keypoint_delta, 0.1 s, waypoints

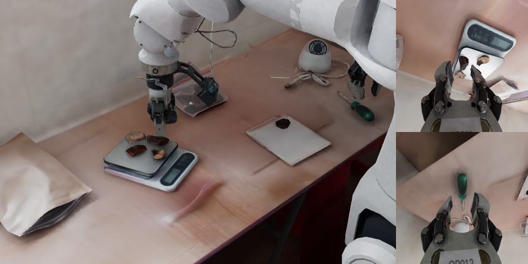R 408 674 1158, 2 100 -5, -96 0 -30, 45. L -78 666 997, 1 100 0, -10 0 -100, 41. Camera 732, 0 56 83, 100 0 0

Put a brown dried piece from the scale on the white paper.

R501500500502501502493500500 L490500496497501497501501505
